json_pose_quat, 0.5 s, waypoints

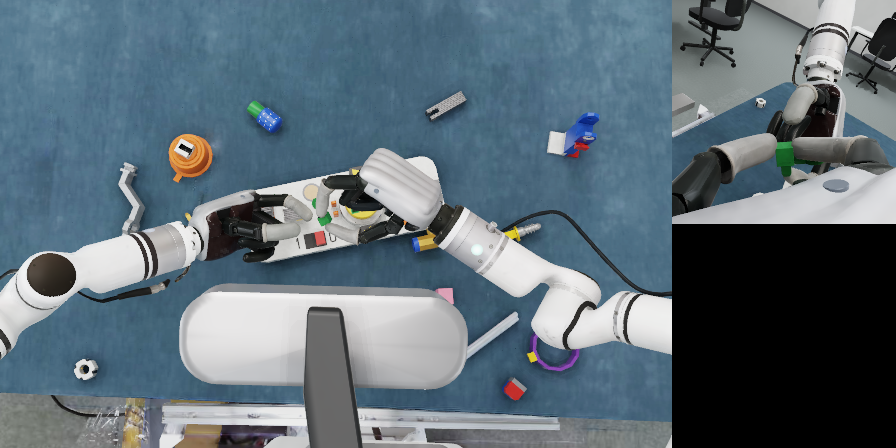R 335 57 265, -42 89 -21, 82 46 34, 10, tips 0 98 118, -16 109 148, -14 79 81, -30 80 71, -46 83 61. L 337 90 239, 8 -94 33, 50 -25 -83, 41, tips 1 86 129, 20 124 149, 18 80 82, 34 81 71, 54 79 71. Camera 199 41 1120, 15 0 -99, 1 -100 0
{"right": {"position": [0.335, 0.057, 0.265], "rotation": [0.464, -0.295, -0.719, -0.426], "gripper": 0.010, "thumb": [0.000, 0.098, 0.118], "index": [-0.016, 0.109, 0.148], "middle": [-0.014, 0.079, 0.081], "ring": [-0.030, 0.080, 0.071], "little": [-0.046, 0.083, 0.061]}, "left": {"position": [0.337, 0.090, 0.239], "rotation": [0.232, 0.118, 0.567, -0.781], "gripper": 0.041, "thumb": [0.001, 0.086, 0.129], "index": [0.020, 0.124, 0.149], "middle": [0.018, 0.080, 0.082], "ring": [0.034, 0.081, 0.071], "little": [0.054, 0.079, 0.071]}}

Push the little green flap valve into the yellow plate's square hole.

{"right": {"gripper": 0.000, "index": [-0.016, 0.108, 0.148]}, "left": {"position": [0.342, 0.057, 0.256], "rotation": [0.235, 0.111, 0.572, -0.778], "gripper": 0.040}}
